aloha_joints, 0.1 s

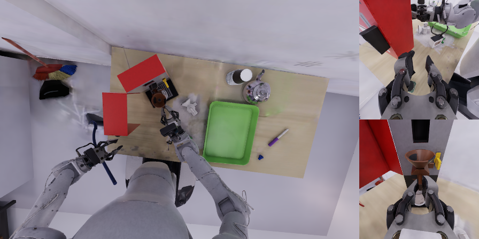R joints -91 -64 43 -93 -74 13 -23, 356 -5 180, 84 55 0, 55 -84 -1, 8. L joints 144 -53 -95 -114 91 -33 31, 160 187 199, 55 -78 -30, -81 -58 4, 24. Camera 435 -65 912, -18 -3 -98, 11 -99 1
[2.514, -0.934, -1.665, -1.996, 1.581, -0.568, 0.544, 0.20, -1.592, -1.112, 0.745, -1.617, -1.297, 0.231, -0.403, 0.07]

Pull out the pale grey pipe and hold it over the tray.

[2.365, -1.042, -1.483, -2.005, 1.606, -0.530, 0.407, 0.20, -1.686, -1.029, 0.759, -1.708, -1.279, 0.248, -0.434, 0.00]
